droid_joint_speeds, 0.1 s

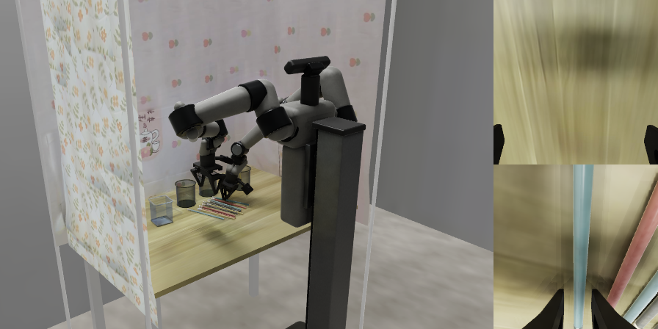R joints -61 -1 -103 -37 -72 -29 -8, 499 -52 16, 26 11 -96, -38 93 0, 17. L joints -53 73 -74 -141 -7 59 -59, 308 178 188, -1 1 -100, -100 1 1, 89. Camera -1003 1124 866, 71 -62 -34, -65 -76 0

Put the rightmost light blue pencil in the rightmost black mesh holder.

[0.03, 0.00, 0.00, 0.01, -0.01, 0.02, 0.00, 0.81, 0.00, 0.00, 0.00, 0.00, 0.00, 0.00, 0.00, 0.01]
